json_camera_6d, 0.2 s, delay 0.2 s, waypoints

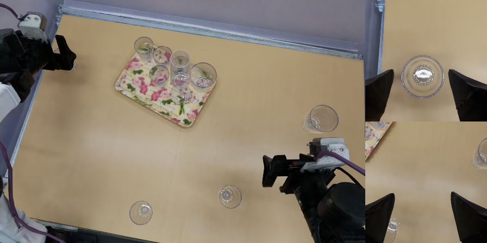R 239 84 545, -4 -70 71, 100 -3 2, 83. L -394 -220 746, 11 -67 74, 99 13 -3, 82. Camera 757, 0 -24 -97
{"right": {"position": [0.239, 0.084, 0.545], "rotation": [-0.006, -0.710, -0.704, 0.999, -0.029, 0.021], "gripper": 0.083}, "left": {"position": [-0.394, -0.220, 0.746], "rotation": [0.077, -0.733, -0.676, 0.991, 0.133, -0.031], "gripper": 0.082}}

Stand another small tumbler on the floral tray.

{"right": {"position": [0.238, 0.084, 0.546], "rotation": [-0.011, -0.706, -0.708, 0.999, -0.036, 0.021], "gripper": 0.083}, "left": {"position": [-0.394, -0.214, 0.763], "rotation": [0.078, -0.730, -0.679, 0.991, 0.133, -0.030], "gripper": 0.083}}
